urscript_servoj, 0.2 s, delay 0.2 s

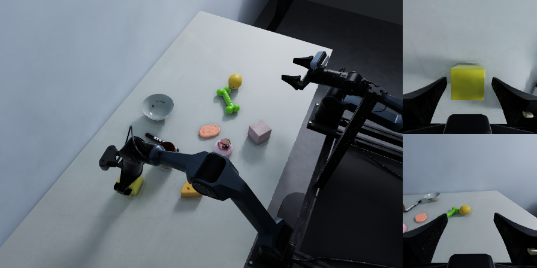R joints -5 1 0 1 16 -2, 180 -318 176, 98 -9 -19, -9 -100 1, 100. L joints -2 130 -104 0 57 -9, 506 298 49, 23 3 -97, 14 -99 1, 100. Camera 37 678 1064, 27 -52 -81, -89 -46 0
servoj([-0.0907, 0.0097, -0.0058, 0.0172, 0.2862, -0.0276]) # right
rq_move(0) # right
servoj([-0.0398, 2.2661, -1.8205, 0.0083, 0.9939, -0.1576]) # left
rq_move(0) # left

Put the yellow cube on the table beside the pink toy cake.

servoj([-0.0387, 2.2808, -1.8045, 0.0119, 0.9518, -0.1576]) # left
rq_move(11) # left
